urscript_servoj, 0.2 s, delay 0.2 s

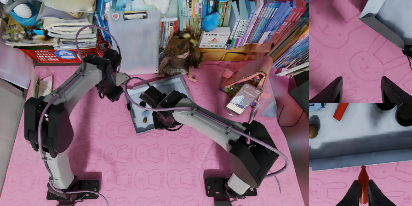R joints 46 108 79 -59 0 37, 247 -56 81, 2 2 -100, 16 -99 -2, 10. L joints -20 121 98 -67 0 20, 381 170 80, 0 0 -100, -65 -76 0, 41. Camera 48 -6 822, 37 -1 -93, -2 -100 0
servoj([0.8023, 1.8875, 1.3848, -1.0338, 0.0047, 0.6391]) # right
rq_move(227) # right
servoj([-0.3526, 2.1187, 1.7124, -1.1645, 0.0003, 0.3577]) # left
rq_move(137) # left

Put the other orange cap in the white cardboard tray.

servoj([0.7058, 2.0969, 1.6259, -1.1013, -0.0007, 0.6219]) # right
rq_move(255) # right
rq_move(139) # left
